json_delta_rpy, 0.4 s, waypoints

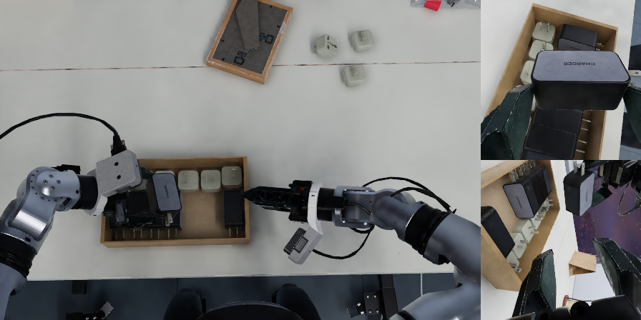R 250 -14 139, 19 94 -28, -8 30 95, 36. L 257 143 136, 10 -75 -66, -97 -23 12, 66. Camera 54 11 917, 31 -1 -95, -2 -100 0

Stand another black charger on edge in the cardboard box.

{"right": {"position": {"x": -2.3, "y": -69.5, "z": -21.7}, "rotation": {"roll": -16.5, "pitch": -1.2, "yaw": 7.2}, "grip": 0.43}, "left": {"position": {"x": 0.3, "y": -11.8, "z": -5.4}, "rotation": {"roll": 12.8, "pitch": 0.5, "yaw": -3.4}, "grip": 0.67}}
